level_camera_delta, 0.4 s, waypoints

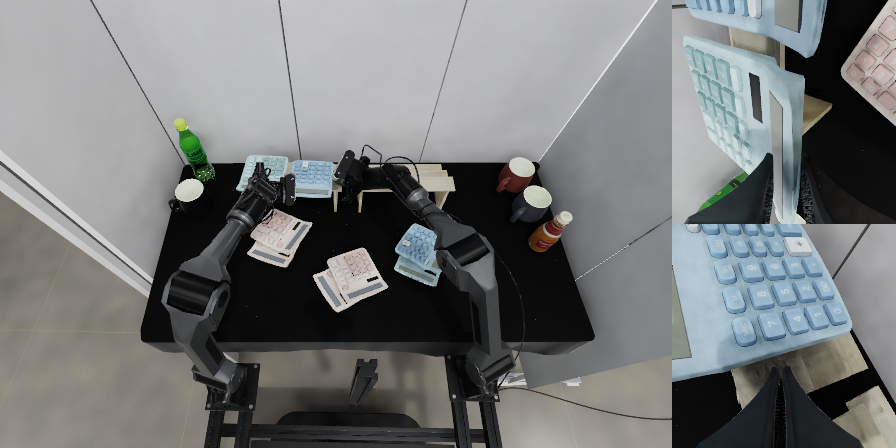R 7 853 634, -61 67 43, 40 -21 89, 0. L -213 819 582, -21 77 60, -5 60 -80, 16. Camera 985, -1 87 50, 100 1 0

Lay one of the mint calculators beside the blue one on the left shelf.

R502514497497499497500 L498514502500500500484
